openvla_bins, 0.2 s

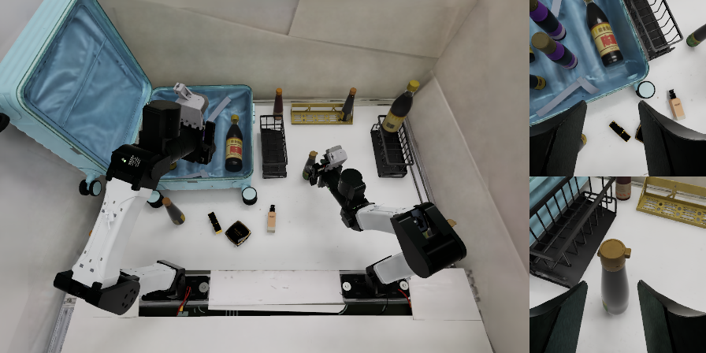R 172 -40 979, -41 -71 57, 91 -35 21, 53. L -160 -83 751, 31 -38 87, 93 31 -19, 54. Camera 953, -1 -50 -87

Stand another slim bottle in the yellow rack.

123 120 133 129 128 128 143 128 128 128 128 128 128 145
